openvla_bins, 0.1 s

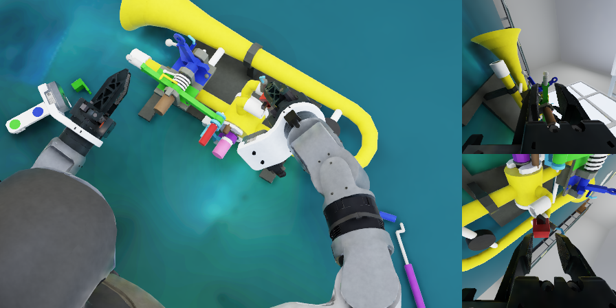R 70 -84 876, -23 -48 85, -60 -62 -51, 34. L -165 -118 902, 58 -81 9, 5 -8 -100, 25. Camera 949, 0 -36 -93

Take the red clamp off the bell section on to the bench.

128 128 128 127 128 129 20 128 128 128 128 128 128 76
